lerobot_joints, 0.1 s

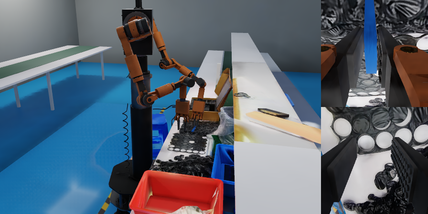R joints 109 -79 -117 -92 18 104 -39, 273 -222 147, -1 0 -100, 92 -40 0, 34. L joints -111 -105 129 -41 -33 62 -94, 393 19 53, -19 -43 -88, 92 -40 0, 12. Torso joints 191. Base. Camera 128 -1903 909, 0 94 -34, 100 0 0
{"right_j1.pos": 108.8, "right_j2.pos": -79.4, "right_j3.pos": -116.7, "right_j4.pos": -92.1, "right_j5.pos": 18.0, "right_j6.pos": 104.5, "right_j7.pos": -39.1, "right_grip.pos": 47, "left_j1.pos": -111.4, "left_j2.pos": -105.4, "left_j3.pos": 128.8, "left_j4.pos": -40.8, "left_j5.pos": -32.8, "left_j6.pos": 61.9, "left_j7.pos": -93.7, "left_grip.pos": 17, "t1.pos": 191.0, "forward.pos": 0.0, "left.pos": 0.0, "turn_left.pos": 0.0}

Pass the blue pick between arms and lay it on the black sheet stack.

{"right_j1.pos": 108.8, "right_j2.pos": -79.4, "right_j3.pos": -116.7, "right_j4.pos": -92.1, "right_j5.pos": 18.0, "right_j6.pos": 104.5, "right_j7.pos": -39.1, "right_grip.pos": 48, "left_j1.pos": -114.9, "left_j2.pos": -103.3, "left_j3.pos": 119.5, "left_j4.pos": -35.8, "left_j5.pos": -33.6, "left_j6.pos": 63.7, "left_j7.pos": -83.7, "left_grip.pos": 6, "t1.pos": 191.0, "forward.pos": 0.0, "left.pos": 0.0, "turn_left.pos": 0.0}
